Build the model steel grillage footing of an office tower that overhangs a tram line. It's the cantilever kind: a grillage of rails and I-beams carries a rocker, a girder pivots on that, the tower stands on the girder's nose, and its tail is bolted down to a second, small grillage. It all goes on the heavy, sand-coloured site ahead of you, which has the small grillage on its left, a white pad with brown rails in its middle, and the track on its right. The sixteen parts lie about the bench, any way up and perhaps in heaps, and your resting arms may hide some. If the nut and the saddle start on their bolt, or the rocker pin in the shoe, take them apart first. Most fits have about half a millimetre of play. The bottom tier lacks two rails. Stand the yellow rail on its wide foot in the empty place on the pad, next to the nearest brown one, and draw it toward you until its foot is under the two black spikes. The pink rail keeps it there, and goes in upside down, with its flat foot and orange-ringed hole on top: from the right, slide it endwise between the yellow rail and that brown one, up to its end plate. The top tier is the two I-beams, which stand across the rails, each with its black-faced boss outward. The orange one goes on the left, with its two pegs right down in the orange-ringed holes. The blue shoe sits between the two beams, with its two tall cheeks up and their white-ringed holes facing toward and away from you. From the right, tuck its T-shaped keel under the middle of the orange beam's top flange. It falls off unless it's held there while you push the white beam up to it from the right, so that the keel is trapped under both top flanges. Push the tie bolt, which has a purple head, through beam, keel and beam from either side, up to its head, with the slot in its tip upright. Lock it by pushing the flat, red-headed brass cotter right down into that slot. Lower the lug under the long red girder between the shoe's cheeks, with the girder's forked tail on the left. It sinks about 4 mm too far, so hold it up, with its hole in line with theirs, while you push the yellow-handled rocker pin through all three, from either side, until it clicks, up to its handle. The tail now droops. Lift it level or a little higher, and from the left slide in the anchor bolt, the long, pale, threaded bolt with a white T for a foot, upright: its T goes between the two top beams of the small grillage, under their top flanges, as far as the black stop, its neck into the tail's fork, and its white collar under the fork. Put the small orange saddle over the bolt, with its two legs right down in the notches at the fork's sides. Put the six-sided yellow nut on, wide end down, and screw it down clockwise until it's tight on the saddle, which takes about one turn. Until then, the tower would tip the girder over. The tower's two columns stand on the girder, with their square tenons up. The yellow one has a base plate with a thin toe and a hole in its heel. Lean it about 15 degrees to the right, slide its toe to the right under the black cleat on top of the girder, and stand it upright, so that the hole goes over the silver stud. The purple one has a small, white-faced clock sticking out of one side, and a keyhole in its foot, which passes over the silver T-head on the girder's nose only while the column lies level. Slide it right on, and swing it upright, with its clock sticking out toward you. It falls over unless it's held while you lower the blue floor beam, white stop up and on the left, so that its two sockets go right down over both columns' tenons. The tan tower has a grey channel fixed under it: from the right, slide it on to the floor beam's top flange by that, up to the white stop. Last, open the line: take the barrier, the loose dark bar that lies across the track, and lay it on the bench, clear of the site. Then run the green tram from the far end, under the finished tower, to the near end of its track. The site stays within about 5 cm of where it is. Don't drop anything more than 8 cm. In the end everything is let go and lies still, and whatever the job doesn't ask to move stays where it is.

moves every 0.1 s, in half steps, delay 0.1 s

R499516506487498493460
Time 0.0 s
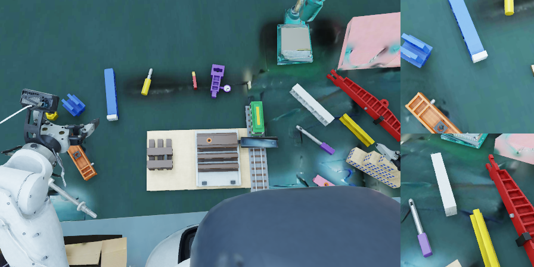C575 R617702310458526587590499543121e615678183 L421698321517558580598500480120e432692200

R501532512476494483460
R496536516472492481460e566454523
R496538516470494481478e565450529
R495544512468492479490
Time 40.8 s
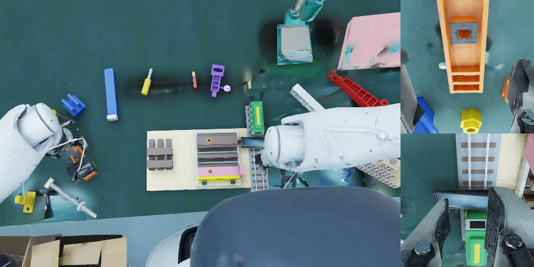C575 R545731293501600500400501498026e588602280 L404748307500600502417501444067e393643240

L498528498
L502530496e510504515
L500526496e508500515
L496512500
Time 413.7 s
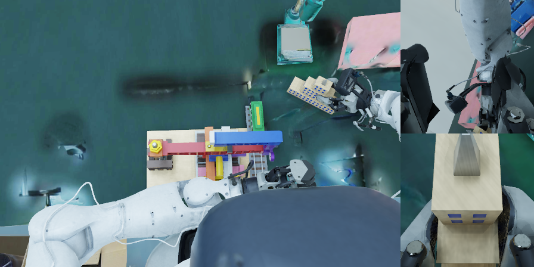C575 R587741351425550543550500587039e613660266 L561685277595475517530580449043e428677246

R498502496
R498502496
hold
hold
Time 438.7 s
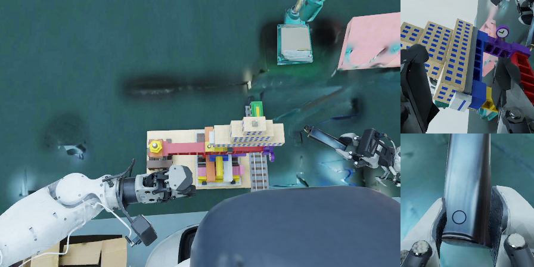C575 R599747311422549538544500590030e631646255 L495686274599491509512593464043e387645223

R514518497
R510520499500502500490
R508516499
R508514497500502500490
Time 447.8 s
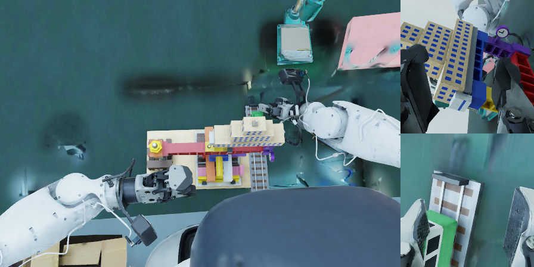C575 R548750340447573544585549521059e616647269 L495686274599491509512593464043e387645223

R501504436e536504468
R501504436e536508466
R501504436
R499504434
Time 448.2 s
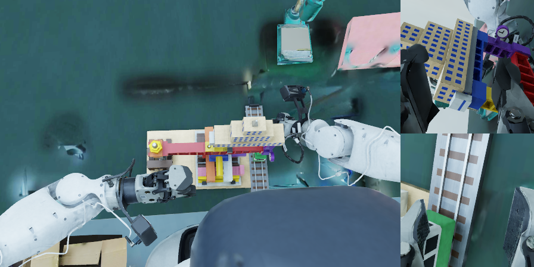C575 R549750327447573544585549522059e624647263 L495686274599491509512593464043e387645223

R501506434
R501506432
R501506456
R500506462
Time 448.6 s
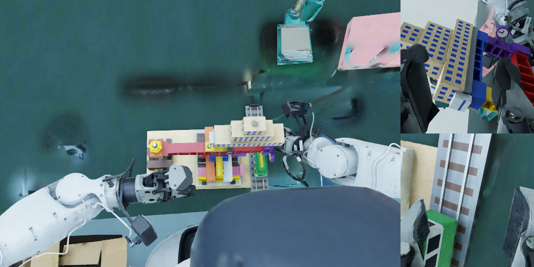C575 R549750317447573544585549521059e628646259 L495686274599491509512593464043e387645223

R502504462
R503506456
R501506468e512508481
R501506474e510508483
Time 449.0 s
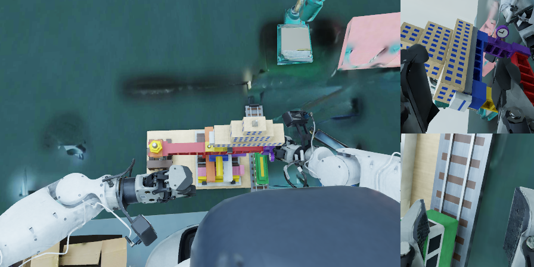C575 R549750311447573544585549522059e630646256 L495686274599491509512593464043e387645223

R500504478
R500504478
R500504480
R502506484
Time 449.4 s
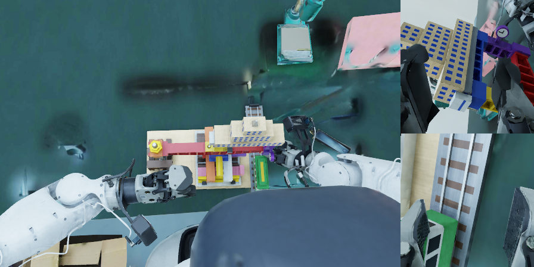C575 R549750307447573544585549521059e631647254 L495686274599491509512593464043e387645223

R501506486
R502504484
R500506482
R500506482
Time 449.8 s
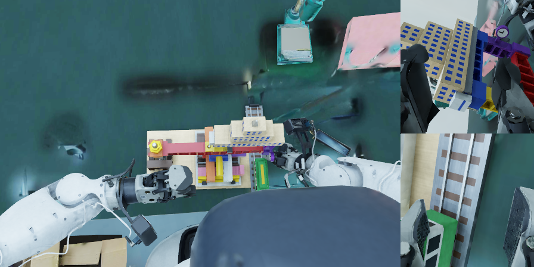C575 R549750306447573544585549521059e632646253 L495686274599491509512593464043e387645223

R501506486
R501504490
R501504494
R501504494
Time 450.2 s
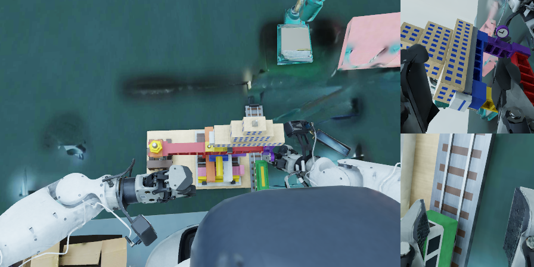C575 R549750304447573544585549521059e632647252 L495686274599491509512593464043e387645223

R501504494
R501504494
R501504494
R501504494
R500504496
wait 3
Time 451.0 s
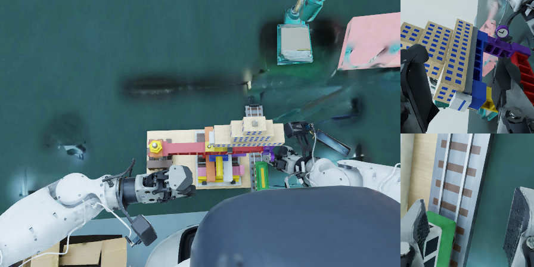C575 R549751304447573543585549521059e633646252 L495686274599491509512593464043e387645223

R519494506
R539488512
R558476524
R562466527
R559466528
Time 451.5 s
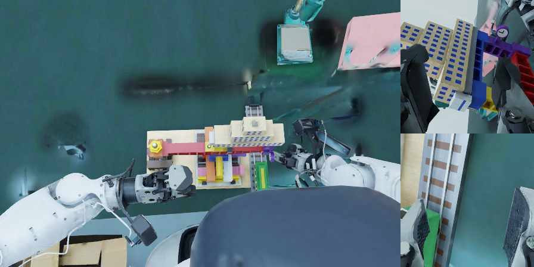C575 R559747306447573542584549522059e636643247 L495686274599491509512593464043e387645223

R534478518
R546460521
R566436525
R549450529
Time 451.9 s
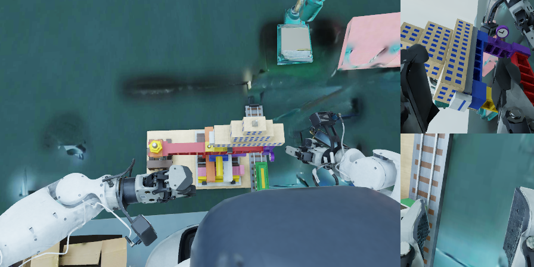C575 R569740309447574541585549521059e640639242 L495686274599491509512593464043e387645223

R514476520
R497492506
R498494504
R498494504
R499494506
R499494506
R499494506
R499494506
R499494506
R500496504
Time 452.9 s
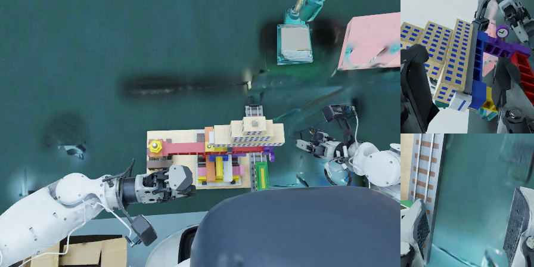C575 R571737311447573543585549521059e641637238 L495686274599491509512593464043e387645223

hold
hold
hold
hold
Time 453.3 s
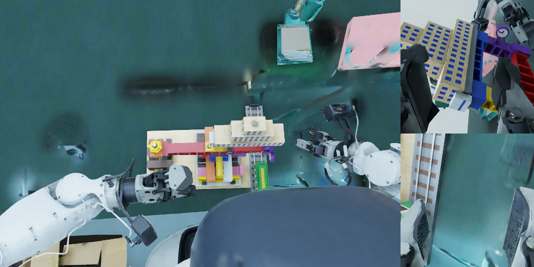C575 R571737311447573543585549521059e641637238 L495686274599491509512593464043e387645223

hold
hold
hold
hold
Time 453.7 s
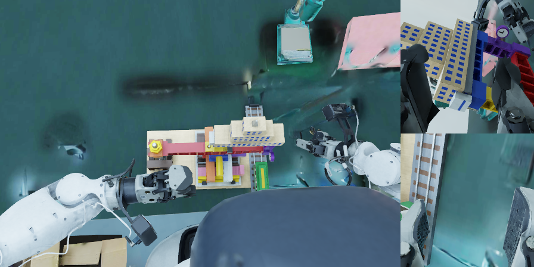C575 R571737311447573543585549521059e641637238 L495686274599491509512593464043e387645223

hold
hold
hold
hold
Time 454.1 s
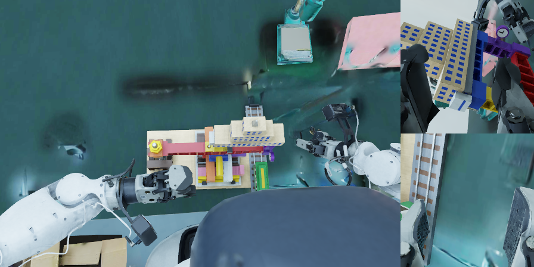C575 R571737311447573543585549521059e641637238 L495686274599491509512593464043e387645223

done
